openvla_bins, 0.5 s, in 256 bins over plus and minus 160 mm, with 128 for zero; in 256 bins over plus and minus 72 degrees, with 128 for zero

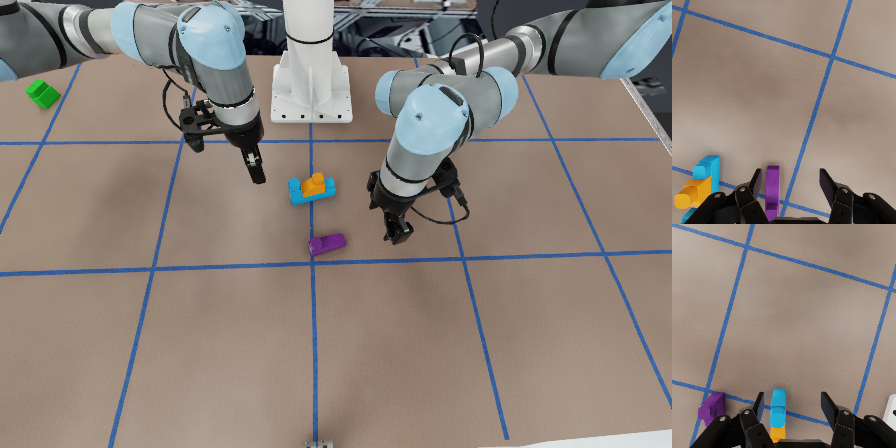R -184 -130 652, -6 40 91, -31 -88 37, 76. L 99 -4 615, -5 41 91, 33 87 -37, 76. Camera 703, 5 -41 -91

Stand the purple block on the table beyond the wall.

128 128 128 128 128 128 221 128 128 128 128 128 128 221
